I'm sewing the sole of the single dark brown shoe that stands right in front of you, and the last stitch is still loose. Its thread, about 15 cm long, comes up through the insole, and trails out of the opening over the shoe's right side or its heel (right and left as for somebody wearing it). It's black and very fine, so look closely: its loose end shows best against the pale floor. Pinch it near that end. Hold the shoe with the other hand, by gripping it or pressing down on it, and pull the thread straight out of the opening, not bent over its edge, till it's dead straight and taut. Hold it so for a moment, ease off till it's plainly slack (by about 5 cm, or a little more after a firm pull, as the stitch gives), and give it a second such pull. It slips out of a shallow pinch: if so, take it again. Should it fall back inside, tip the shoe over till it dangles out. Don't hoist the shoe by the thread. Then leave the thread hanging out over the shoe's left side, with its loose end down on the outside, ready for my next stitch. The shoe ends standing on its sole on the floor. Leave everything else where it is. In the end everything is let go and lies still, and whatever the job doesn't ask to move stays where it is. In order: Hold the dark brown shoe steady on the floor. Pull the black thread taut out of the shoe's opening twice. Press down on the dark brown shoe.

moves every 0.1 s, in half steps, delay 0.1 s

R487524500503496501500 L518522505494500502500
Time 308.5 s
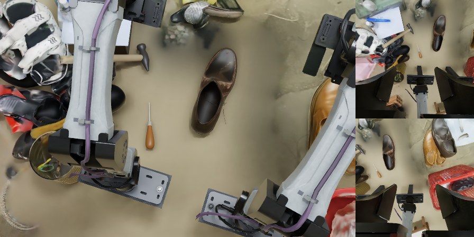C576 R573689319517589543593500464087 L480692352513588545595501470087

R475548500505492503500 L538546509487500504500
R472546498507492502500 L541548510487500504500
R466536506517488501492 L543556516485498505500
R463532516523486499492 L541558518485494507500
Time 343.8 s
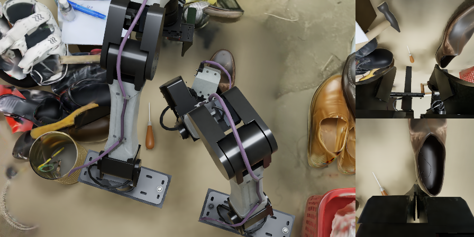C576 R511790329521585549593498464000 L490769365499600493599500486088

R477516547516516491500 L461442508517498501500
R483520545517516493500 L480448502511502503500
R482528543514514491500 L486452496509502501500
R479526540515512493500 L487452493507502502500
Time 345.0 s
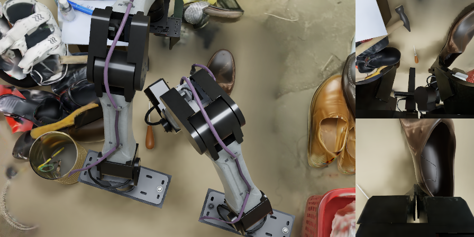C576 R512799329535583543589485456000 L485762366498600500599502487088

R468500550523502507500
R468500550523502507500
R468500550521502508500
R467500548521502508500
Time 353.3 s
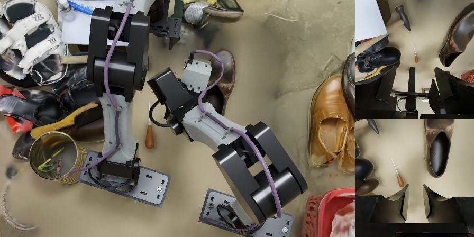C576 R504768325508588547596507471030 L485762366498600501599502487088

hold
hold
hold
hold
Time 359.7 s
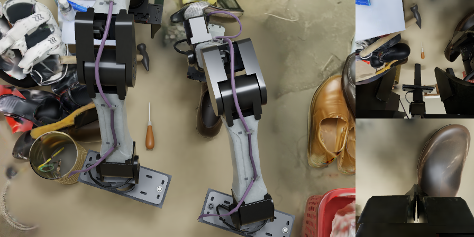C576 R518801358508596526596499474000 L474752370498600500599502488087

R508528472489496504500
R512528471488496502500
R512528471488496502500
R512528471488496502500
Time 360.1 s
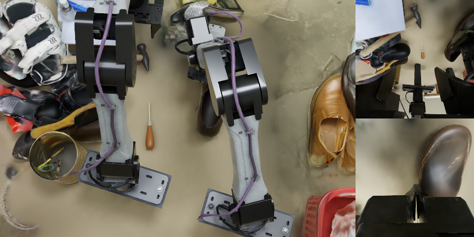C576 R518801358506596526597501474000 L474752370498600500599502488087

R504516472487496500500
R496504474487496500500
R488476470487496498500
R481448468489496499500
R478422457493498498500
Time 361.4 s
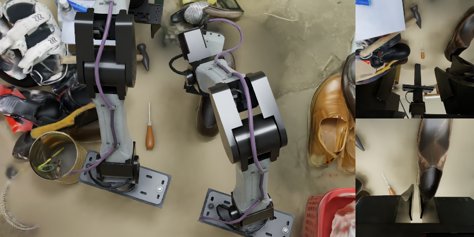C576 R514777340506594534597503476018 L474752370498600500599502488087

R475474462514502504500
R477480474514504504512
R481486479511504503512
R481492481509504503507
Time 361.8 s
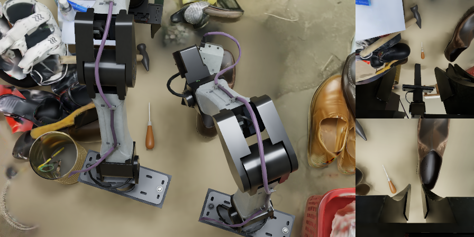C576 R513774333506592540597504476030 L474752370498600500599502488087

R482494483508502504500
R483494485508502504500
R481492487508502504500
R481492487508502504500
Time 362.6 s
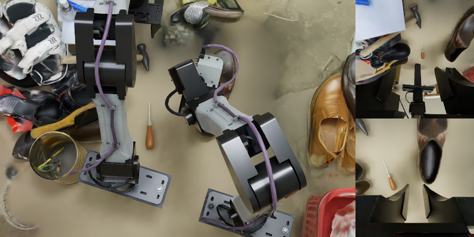C576 R512772328506590544597505475030 L474752370498600500599502488087

R485498500
R485500500
R485500500
R487500500
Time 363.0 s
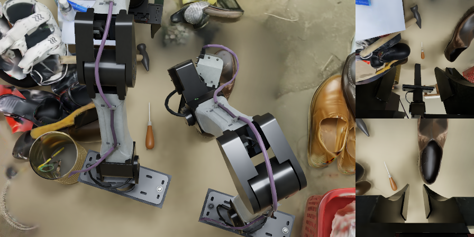C576 R511772328506589545597506475030 L474752370498600500599502488087

R494500500
hold
hold
hold
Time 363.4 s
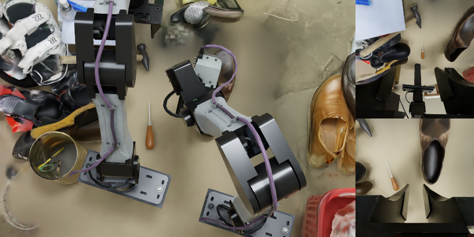C576 R510772328505589545596507475030 L474752370498600500599502488087

R502506527494498500493
R503512556489498499493
R505524580483496499485
R508538584477494499489
R511544560472492498493
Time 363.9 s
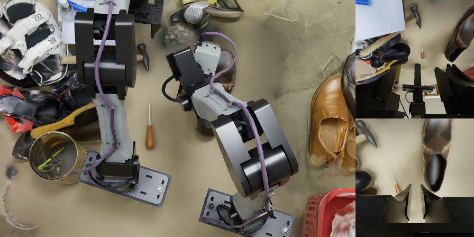C576 R510773341506589545596508472013 L474752370498600500599502488087

R510558543470490497493
R510570539468490498493
R510574532468490498500
R514584523466490500496
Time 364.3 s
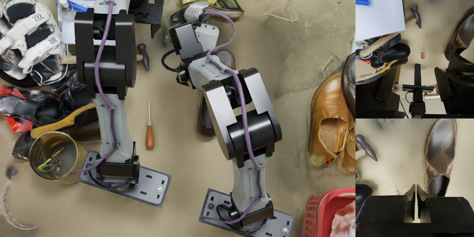C576 R510781352507592537596504472002 L474752370498600500599502488087

R515590514466490500500
R515590508468492500500
R518596496473492500500
R517592488477492501500
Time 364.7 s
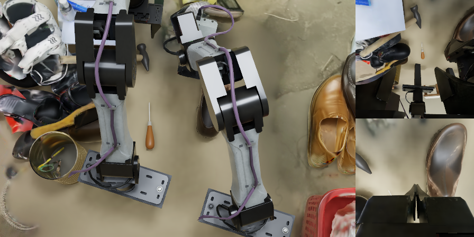C576 R511790358507595531596502473000 L474752370498600500599502488087

R517578486480492502500
R516568491486494502500
R516558499491494505500
R513544500493494504500
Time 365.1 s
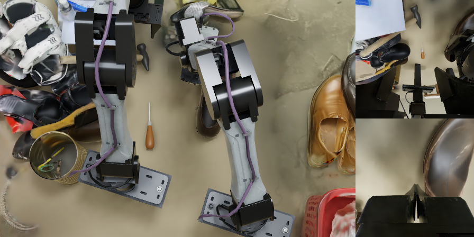C576 R514800356508597524596498474000 L474752370498600500599502488087

R512536498493494504500
R513528496493494504500
R513526494493494504500
R518528490490496503500
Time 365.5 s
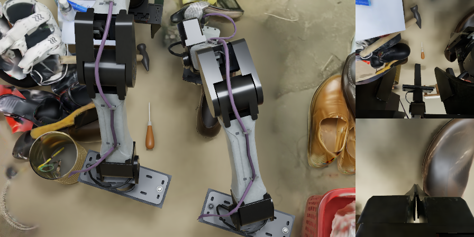C576 R515801357508596525597499474000 L474752370498600500599502488087

R519528486490496503500
R519528481490496503500
R519528479490494503500
R519528475489494504500
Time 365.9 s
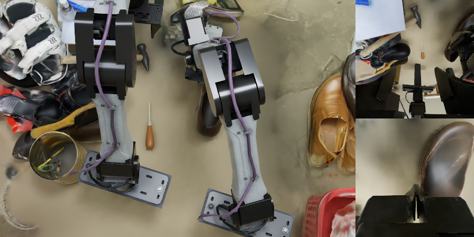C576 R517801358508596526596499474000 L474752370498600500599502488087

R519526475488494502500
R520524477489494504500
R520524477489494504500
R524524476488496502500
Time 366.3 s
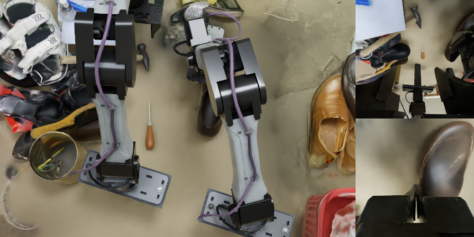C576 R517802357506596526597501474000 L474752370498600500599502488087

R528524474488496502500
R531524473487496500500
R531524473489496499500
R531522471489496497500
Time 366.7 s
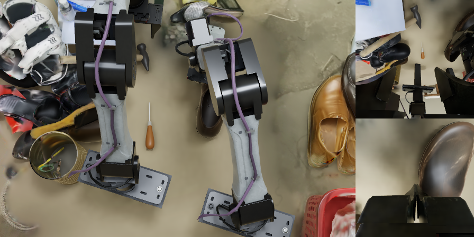C576 R517802358504596527597503475000 L474752370498600500599502488087

R533522471488496495500
R533522471486496494500
R534520468486496494500
R532520469486496494500
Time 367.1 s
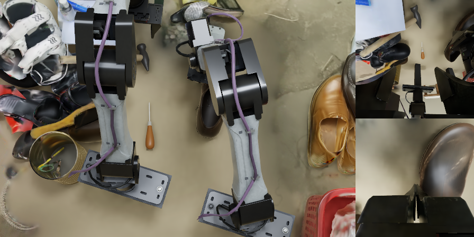C576 R517802358503596527597504475000 L474752370498600500599502488087

R533520471486498494500
R531520473487500493500
R529520474489500493500
R528520474489500491500
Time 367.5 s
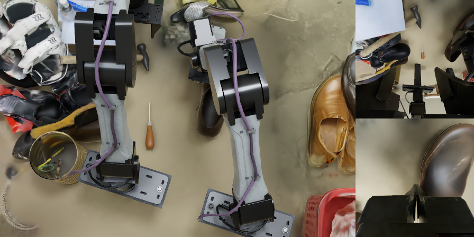C576 R517802358501596527597505477000 L474752370498600500599502488087

R527520473489500491500
R525518473489500491500
R525518473489502491500
R523518474489502491500
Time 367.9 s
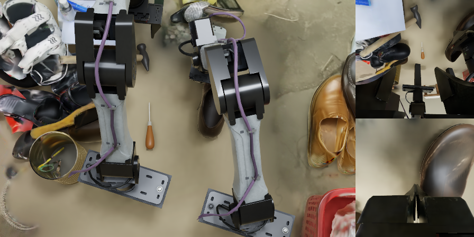C576 R518802358501596527597505477000 L474752370498600500599502488087

R523518474489502491500
R522518476489502493500
R521518474489502493500
R521518474489502493500
R519518475489502493500
R519518475489502493500
R519518475489502493500
R519518475489500493500
R519518475489500493500
R519518475489500493500
R519518475489502493500
R520518477491502492500
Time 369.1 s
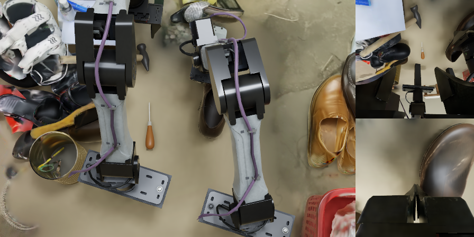C576 R518802358501596526597505477000 L474752370498600500599502488087

R520518477491502492500
R518518477491502492500
R522518476491502492500
R524518476491502492500
R528518474491502492500
R529516474491502492500
R529516474489502493500
R529516474489502493500
R529516474491502492500
R529516474491502490500
R520514477491502490500
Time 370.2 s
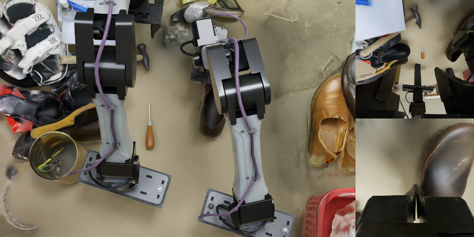C576 R518803358501597526597506477000 L474752370498600500599502488087

R512512479491502490500
R498502482491502490500
R484490484491502490500
R477464482491502490500
R470438478491502492500
R464406467496502495500
R462376460504504499500
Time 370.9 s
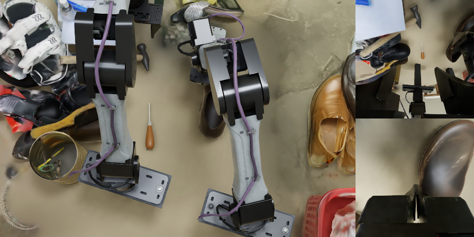C576 R519800355506597522597500477000 L474752370498600500599502488087

R455360443518504503514
R450358436530504507508
R445384438535504510517
R443412459535504512510
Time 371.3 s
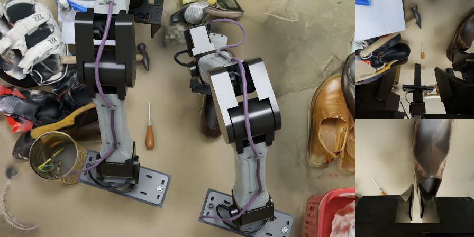C576 R519784341509596525597496478011 L474752370498600500599502488087

R442436483533504512508
R442446502532506515500
R443450512533506517511
R443452518531506518511
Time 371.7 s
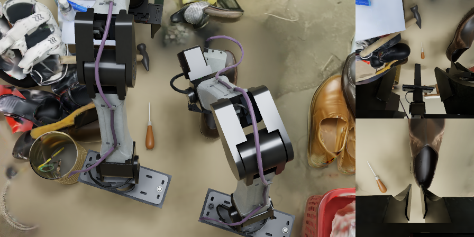C576 R518779330512595530597495478023 L474752370498600500599502488087

R443454518531504518507
R442458523529504518500
R444458522527502519500
R445458524528502521500
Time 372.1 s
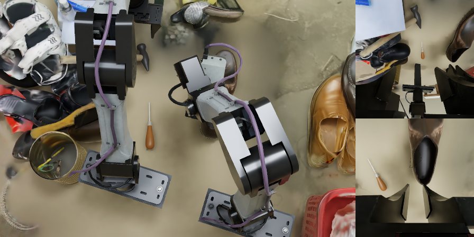C576 R517777326512593534597496477030 L474752370498600500599502488087

R444458522528502521500
R442458523527502519500
R442460529525502519500
R444462535523502520500
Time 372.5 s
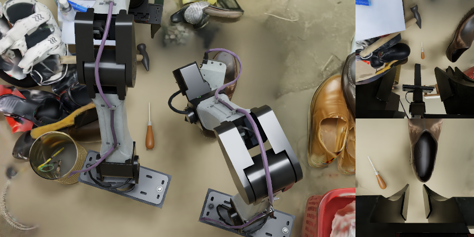C576 R517777324512593536597496477030 L474752370498600500599502488087

R448464535523502520500
R448464535521502521500
R448464535521502519500
R448464535521502519500
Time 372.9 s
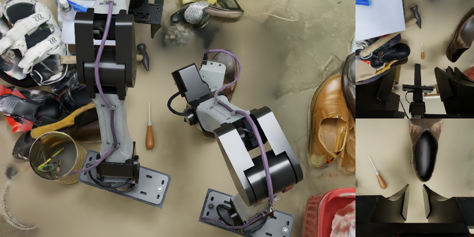C576 R516776324512592537597497477030 L474752370498600500599502488087

R452468534518502517500
R467476527515502514500
R479486519507500510500
R485490513504500507500
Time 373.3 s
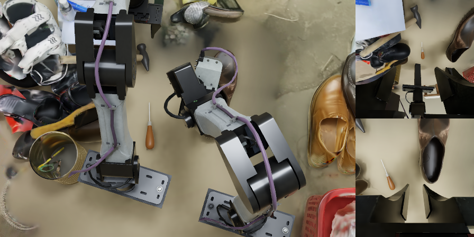C576 R512773327507589544597505475030 L474752370498600500599502488087

R488494508
R491496505
R494498502
hold
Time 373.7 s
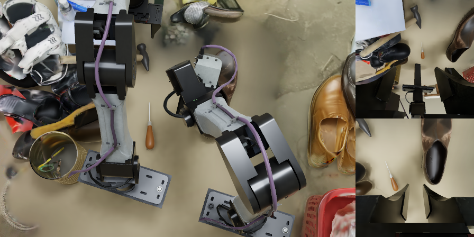C576 R510772328506589545597507475030 L474752370498600500599502488087

hold
hold
hold
hold
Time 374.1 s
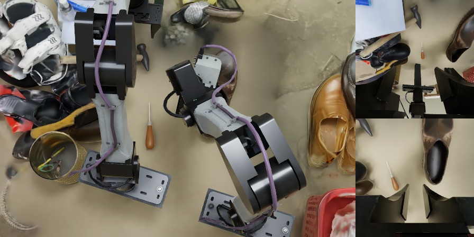C576 R510772328505589545597507475030 L474752370498600500599502488087

hold
hold
hold
hold
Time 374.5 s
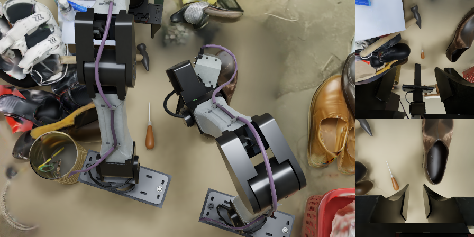C576 R510772328505589545597507475030 L474752370498600500599502488087

hold
hold
hold
hold
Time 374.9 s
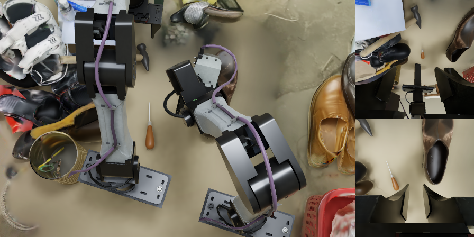C576 R510772328505589545597507475030 L474752370498600500599502488087

hold
hold
hold
hold
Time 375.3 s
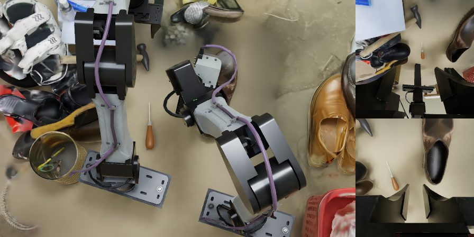C576 R510772328505589545597507475030 L474752370498600500599502488087

done
